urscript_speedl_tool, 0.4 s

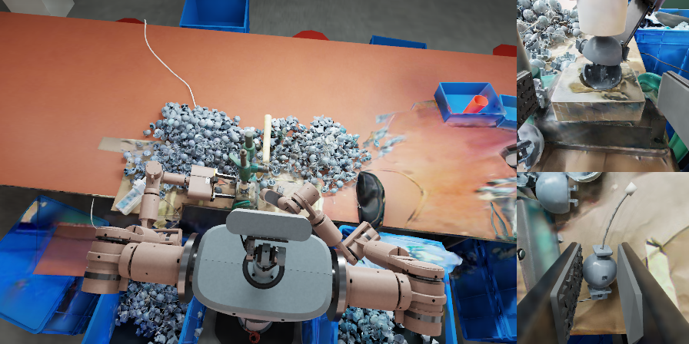R 82 1220 554, -17 86 49, 89 35 -30, 22. L -87 1184 586, 97 25 -2, -2 -1 -100, 82. Camera 1259, 2 87 49, 100 -2 0

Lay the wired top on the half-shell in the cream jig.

speedl(in_tool([-0.016, -0.012, 0.014, 0.02, 0.00, 0.01]), a=5) # right
rq_move(220) # right
speedl(in_tool([0.000, 0.000, 0.000, 0.00, 0.00, 0.00]), a=5) # left
rq_move(0) # left
